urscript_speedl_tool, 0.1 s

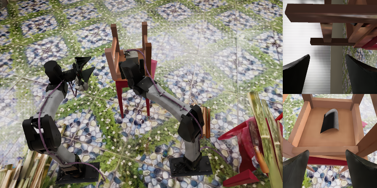R -64 661 608, -13 28 95, 99 -2 14, 74. L -279 619 611, 91 0 41, 0 100 -1, 73. Camera 1234, -1 83 56, 100 2 0

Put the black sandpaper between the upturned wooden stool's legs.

speedl(in_tool([-0.019, -0.003, -0.109, 0.00, 0.00, 0.00]), a=5) # right
rq_move(39) # right
speedl(in_tool([0.000, 0.000, 0.000, 0.00, 0.00, 0.00]), a=5) # left
rq_move(38) # left
